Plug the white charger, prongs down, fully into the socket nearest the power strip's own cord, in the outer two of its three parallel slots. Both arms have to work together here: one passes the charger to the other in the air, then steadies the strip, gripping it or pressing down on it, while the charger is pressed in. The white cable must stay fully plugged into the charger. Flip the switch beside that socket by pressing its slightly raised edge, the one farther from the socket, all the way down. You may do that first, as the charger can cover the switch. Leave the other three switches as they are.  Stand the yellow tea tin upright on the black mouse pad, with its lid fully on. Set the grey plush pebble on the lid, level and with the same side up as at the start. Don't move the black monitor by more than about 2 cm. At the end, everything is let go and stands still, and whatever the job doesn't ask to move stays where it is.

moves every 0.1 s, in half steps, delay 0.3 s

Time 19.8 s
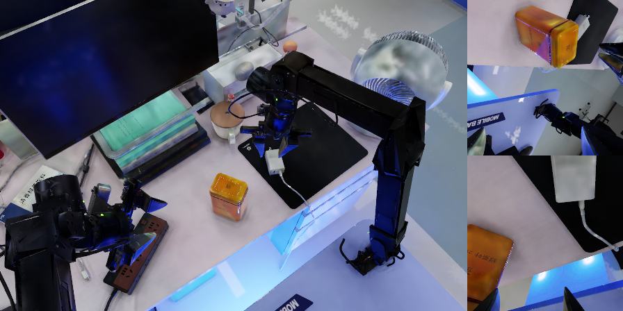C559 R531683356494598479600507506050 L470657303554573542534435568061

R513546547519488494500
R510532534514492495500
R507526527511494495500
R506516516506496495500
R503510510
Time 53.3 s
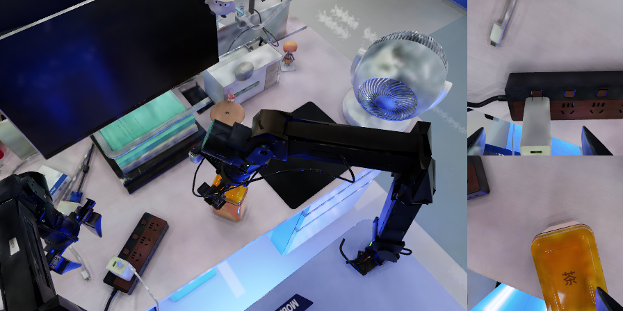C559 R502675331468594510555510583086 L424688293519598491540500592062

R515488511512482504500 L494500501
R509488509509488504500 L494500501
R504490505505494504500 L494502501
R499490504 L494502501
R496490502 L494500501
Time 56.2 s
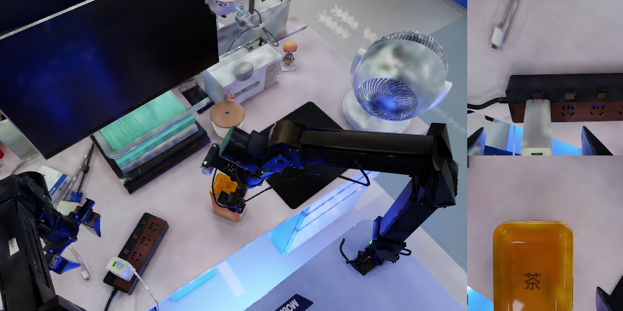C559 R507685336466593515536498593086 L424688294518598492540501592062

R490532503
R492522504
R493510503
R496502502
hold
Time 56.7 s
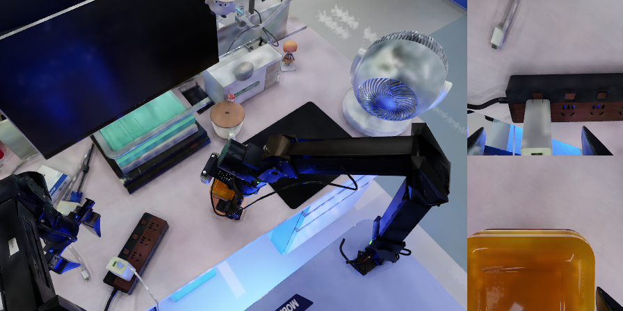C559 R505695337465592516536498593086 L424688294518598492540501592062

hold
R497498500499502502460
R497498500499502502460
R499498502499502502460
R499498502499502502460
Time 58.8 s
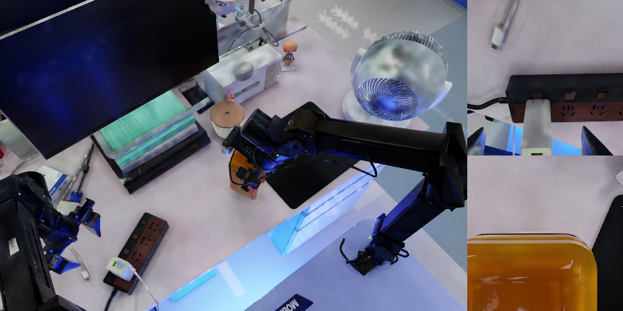C559 R519687352467592521550498587059 L424688294518598492540501592062

R572494571500514503490
R562498562500512503490
R535516537500506503490
R512534518
R496536505499496504490
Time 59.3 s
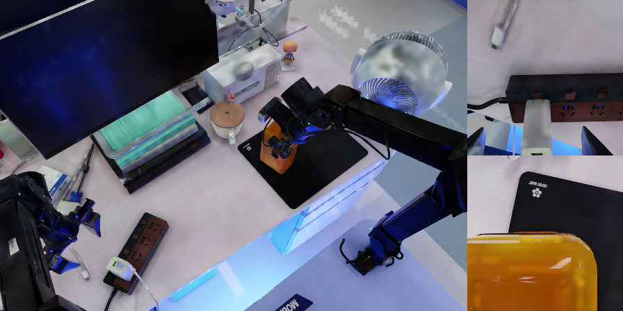C559 R539687371472592526564498577059 L424688294518598492540501592062

R492526501501496506490
R490518503502496504490
R490516503
R490508503
R490504503
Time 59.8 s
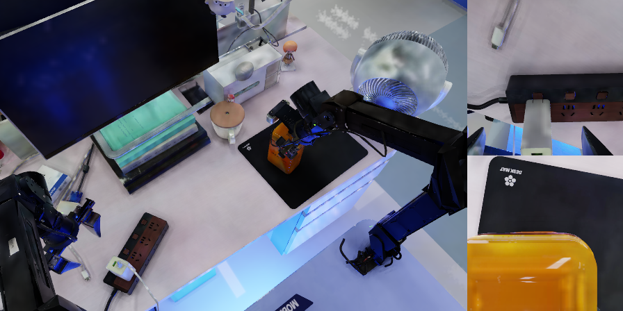C559 R544694374473593526566498576059 L424688294518598492540501592062

R490504503
R490504503
R490504503
R490504503
R490504503
R492504504
R492504504
R490504503
R490504503
R490504503
R490504503
R490504503500498503528
R492504504500498503528
R493504503500498503524
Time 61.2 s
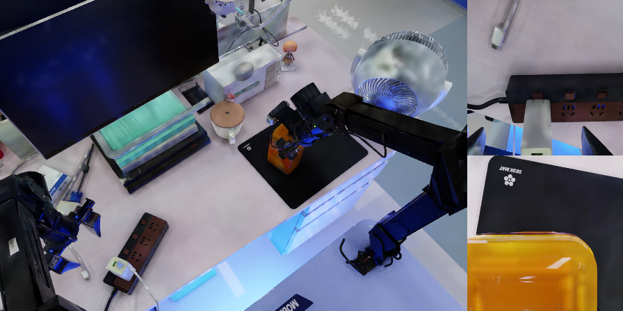C559 R544695374472592526565498576059 L424688294518598492540501592062

R495500496499498502506
R495500496
R495500496
R495500496
R499488494
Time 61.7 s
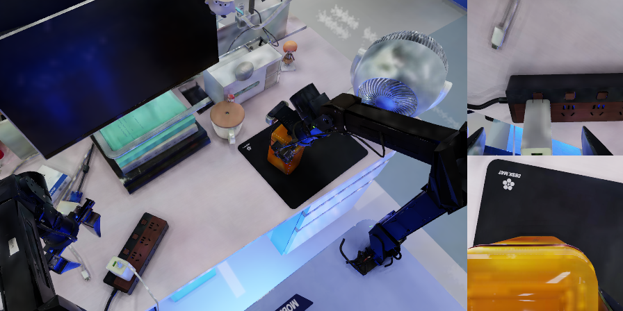C559 R543696375471592527565498576086 L424688294518598492540501592062

R503478492
R503444492
R500416493
R492406511501498506500
R486412527503498507500
R472434563506498512500
R457454590512498518500
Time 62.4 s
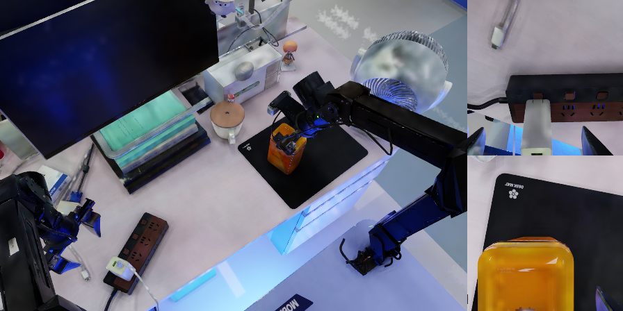C559 R543684376470591529565498576086 L424688294518598492540501592062

R450470607515498521500
R443468614520496524500
R445476611520496524500
R447484605518496523500
R453492589515496521500
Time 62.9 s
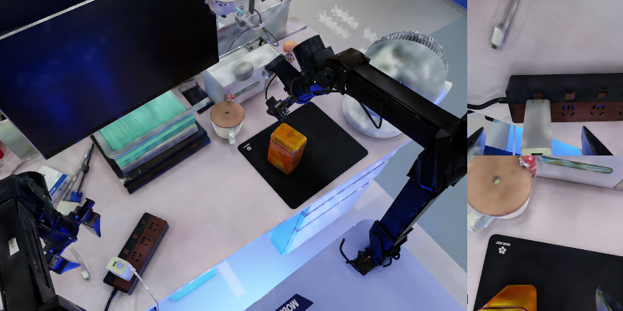C559 R535672396460584537566498575086 L424688294518598492540501592062

R457494580513496519500
R464494563511496515500
R469494554511498513500
R476492537507498510500
R481492526506498509500
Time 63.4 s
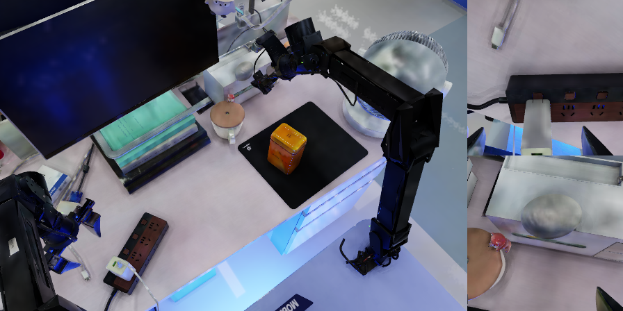C559 R525672419449573546566499575086 L424688294518598492540501592062

R488490513503498507500
R491490506
R493492500
R494494498
R494494498
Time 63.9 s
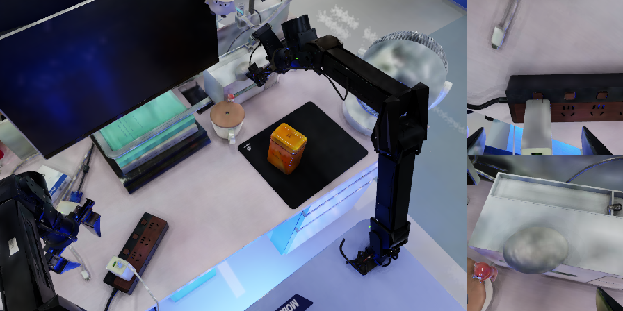C559 R521672426445568549566498575086 L424688294518598492540501592062

R494494498
R494494498
R494494498
R494494498
R496496499
R496496499
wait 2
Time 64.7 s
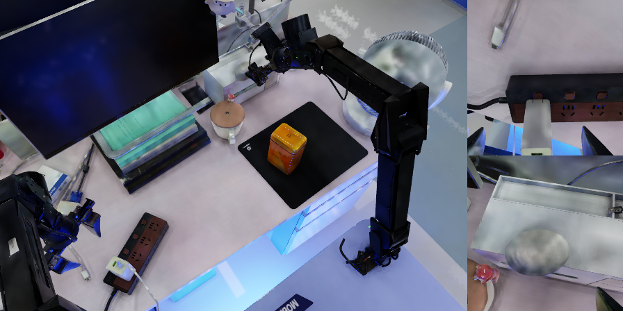C559 R521672426444567549565499576086 L424688294518598492540501592062

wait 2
R489516512500492500500
R478532524500486500500
R474542526500486500500
R475540524501488498500
R475530521503494500500
R474528519
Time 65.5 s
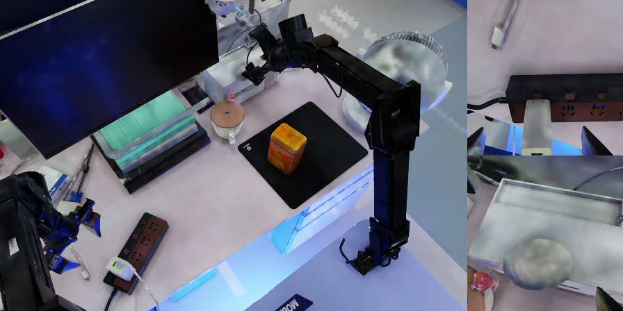C559 R518676429442567546562501578086 L424688294518598492540501592062

R479524515
R482520512
R491510509
R498502506
hold
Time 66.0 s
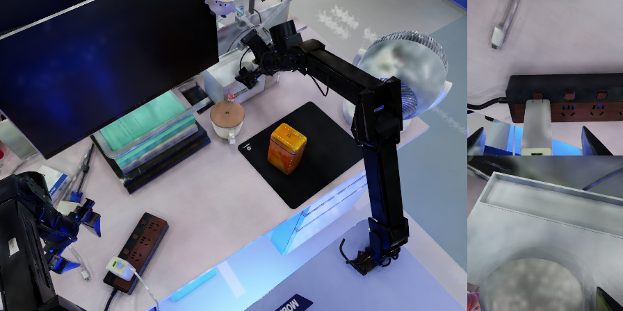C559 R513683434440567543559501581086 L424688294518598492540501592062

hold
hold
hold
hold
hold
hold
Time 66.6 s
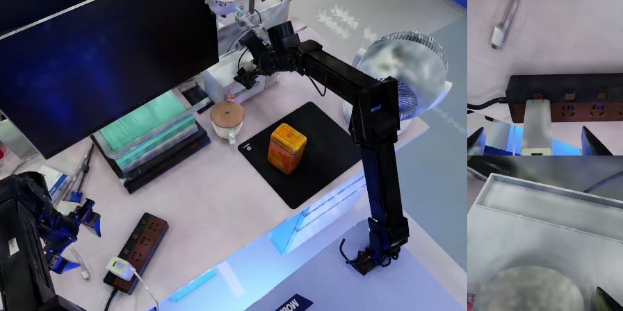C559 R512684434440567544559500581086 L424688294518598492540501592062

hold
R498500499500498500460
R498500499500498500460
R500500497500500500460
R500502497500500500460
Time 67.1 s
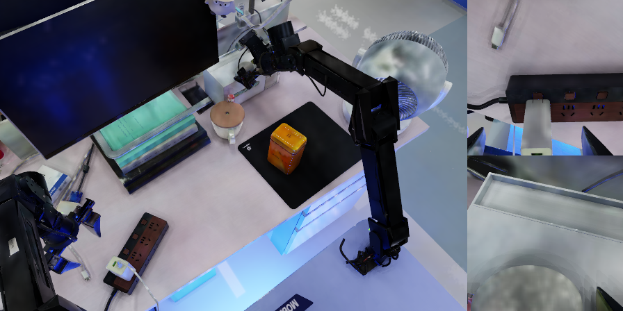C559 R512684435440567544559500581080 L424688294518598492540501592062

R500502497500500500460
R501500498500498500460
hold
hold
hold
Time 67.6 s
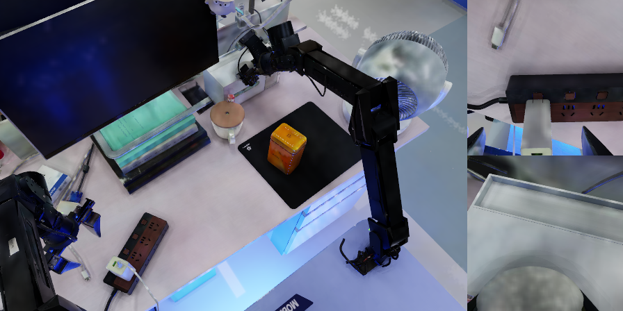C559 R512684435440567544559499581058 L424688294518598492540501592062

hold
R502478494
R505458494
R515442476
R523436458
R539454425
R551482401
R554494391
R553490393
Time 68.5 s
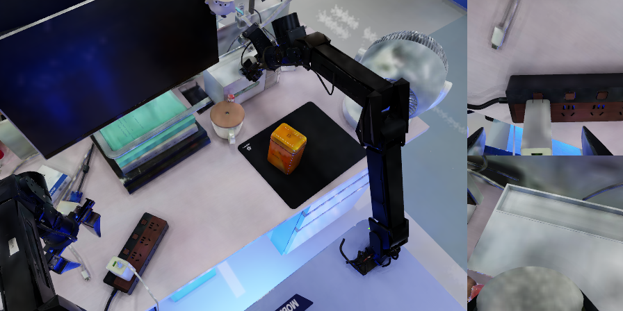C559 R515675429440567544559500581058 L424688294518598492540501592062

R550488393
R550492393
R550496400
R548498406
R543498420
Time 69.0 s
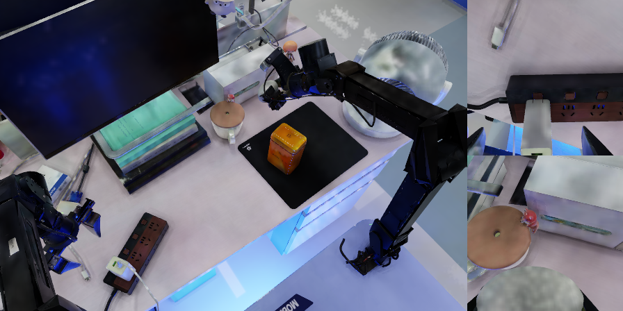C559 R529674402440567543558500581058 L424688294518598492540501592062

R537502428
R532508442
R526512450
R517520470
R508526486
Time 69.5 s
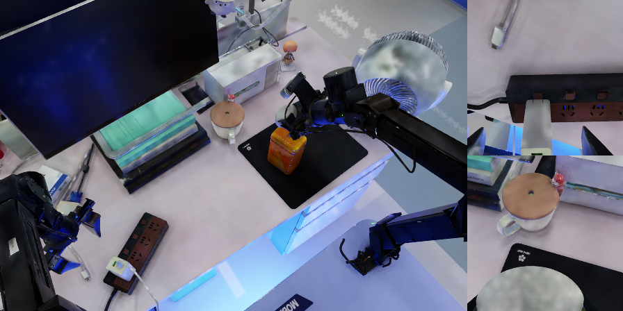C559 R539672381439566544558499582058 L424688294518598492540501592062

R504520498
R500506503
R499498504
hold
hold
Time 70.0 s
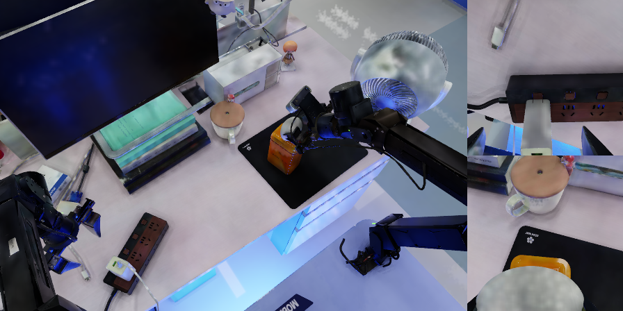C559 R542676375439567543558499582058 L424688294518598492540501592062

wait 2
R500512500
R501524498
R501528498
R500520500
R499516502
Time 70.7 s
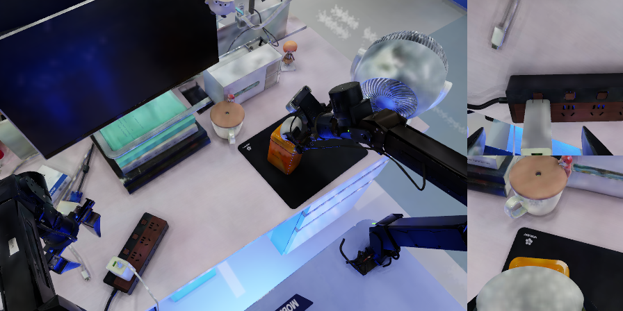C559 R542677376440566544558499581058 L424688294518598492540501592062

R500518500
R500514500
R500506500
R500506500
R501506498
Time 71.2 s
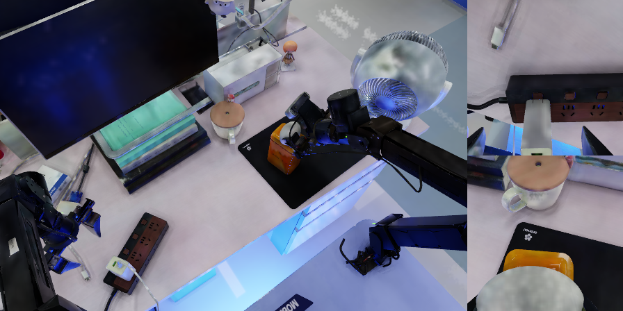C559 R542681375439566545558499581058 L424688294518598492540501592062

R501506498
R501506498
R501506498
R501504498
R501504498
R501504498
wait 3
R500502500498502499530
R500502500498502499530
R503502500498500499525
R503500500500500500506
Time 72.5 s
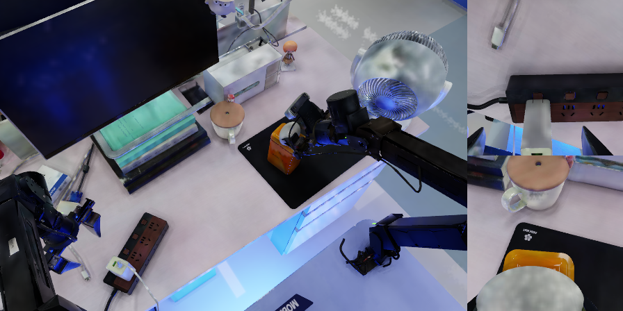C559 R542681375440566545559499581060 L424688294518598492540501592062

hold
hold
hold
hold
hold
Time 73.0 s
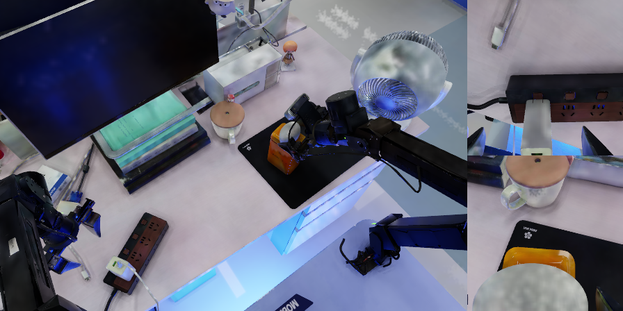C559 R542682375440567545559499581086 L424688294518598492540501592062

R509484491
R519472484
R533458475
R538452471
R539452466
R536454467
R533462472
R528468475
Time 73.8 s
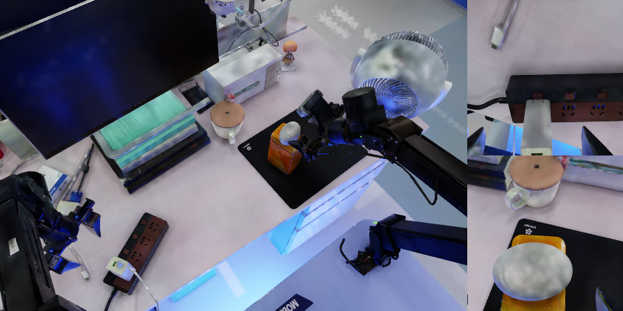C559 R548673371440565546560499580086 L424688294518598492540501592062

R518480481
R513484485
R506492492
R501496496
hold
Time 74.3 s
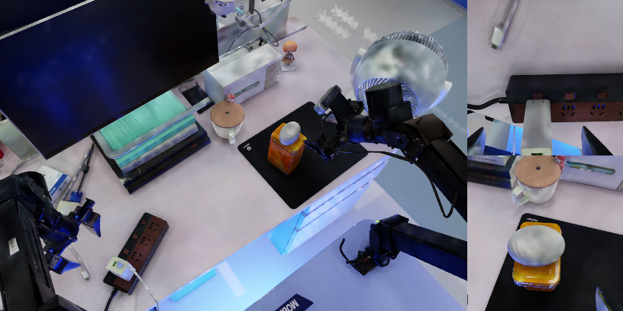C559 R555665366440566546560499580086 L424688294518598492540501592062

hold
hold
hold
hold
hold
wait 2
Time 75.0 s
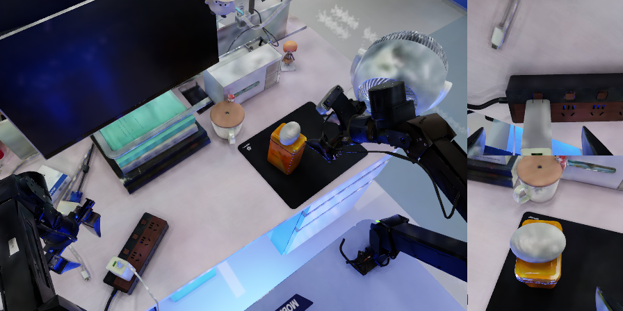C559 R555664365440566545559499581086 L424688294518598492540501592062

hold
hold
hold
hold
hold
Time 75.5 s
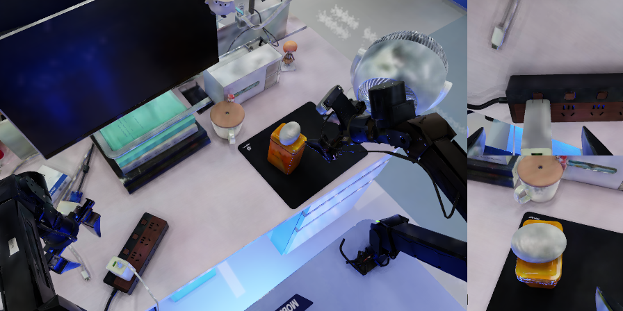C559 R555664365440566545559499581086 L424688294518598492540501592062

hold
hold
hold
hold
hold
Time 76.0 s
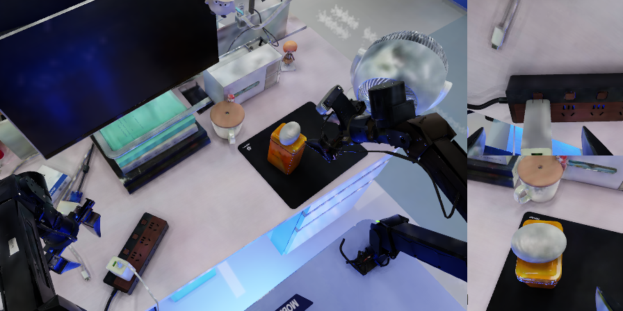C559 R555664365440566545559499581086 L424688294518598492540501592062

done
